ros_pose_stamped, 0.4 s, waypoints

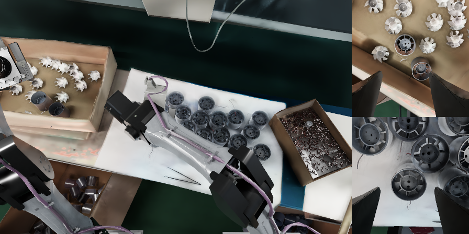R 326 100 81, 48 -10 -87, -19 -98 0, 78. L 434 489 191, 50 25 -83, 45 -89 0, 66. Camera 49 25 814, 41 1 -91, 2 -100 0
right_pose: {position: {x: 0.3264, y: 0.1004, z: 0.0809}, orientation: {x: 0.963, y: -0.090, z: 0.254, w: 0.026}}
right_gripper: {position: 0.0780}
left_pose: {position: {x: 0.4344, y: 0.4891, z: 0.1912}, orientation: {x: -0.929, y: -0.222, z: -0.288, w: 0.068}}
left_gripper: {position: 0.0655}

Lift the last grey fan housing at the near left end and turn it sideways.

right_pose: {position: {x: 0.3214, y: 0.0956, z: 0.0437}, orientation: {x: 0.965, y: -0.082, z: 0.246, w: 0.037}}
right_gripper: {position: 0.0785}
left_pose: {position: {x: 0.4343, y: 0.4891, z: 0.1912}, orientation: {x: -0.929, y: -0.221, z: -0.288, w: 0.068}}
left_gripper: {position: 0.0660}
